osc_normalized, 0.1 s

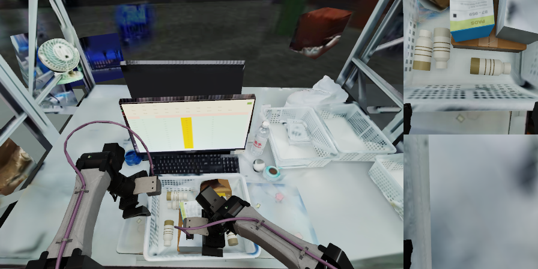R 160 -20 125, -3 32 -95, 100 0 -3, 90. L 246 172 238, 4 -47 -88, -99 -11 1, 90. Camera -55 -6 880, 68 0 -73, -1 -100 0

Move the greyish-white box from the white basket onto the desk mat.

[-0.005, 0.004, -0.020, -0.004, -0.006, -0.002, -1.00, 0.000, 0.000, 0.000, 0.000, 0.000, 0.000, -1.00]
